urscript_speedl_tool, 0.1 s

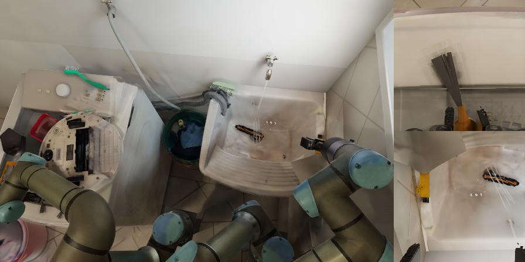R 334 778 243, 9 87 48, -98 -1 20, 88. L -791 999 96, 1 100 5, -98 0 19, 23. Camera 1391, -9 93 36, 99 10 0

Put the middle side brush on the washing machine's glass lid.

speedl(in_tool([0.000, 0.000, 0.000, 0.00, 0.00, 0.00]), a=5) # right
rq_move(0) # right
speedl(in_tool([0.000, 0.002, 0.010, 0.00, 0.00, 0.00]), a=5) # left
rq_move(255) # left
